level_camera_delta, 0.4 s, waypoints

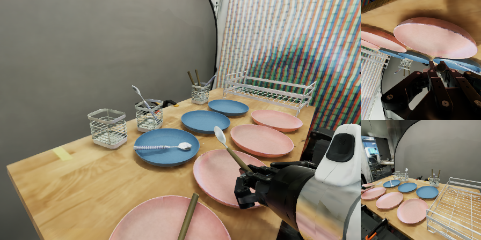R 145 236 274, -11 47 88, -93 27 -26, 13. Camera 319, 1 42 91, 100 -3 0

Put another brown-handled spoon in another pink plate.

R513538491499504500487
